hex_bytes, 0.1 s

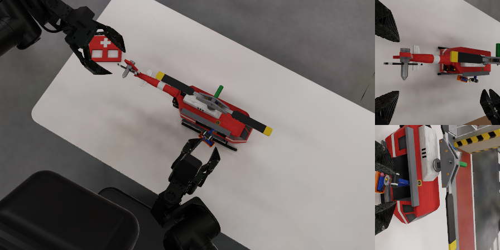R 61 1037 220, 45 53 72, 84 2 -54, 43. L -202 1001 460, 64 70 -33, -46 0 -89, 76. Camera 1179, 0 97 26, 100 0 0

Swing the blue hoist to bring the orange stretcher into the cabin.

8038698108688827B6AE4800800800800800800313
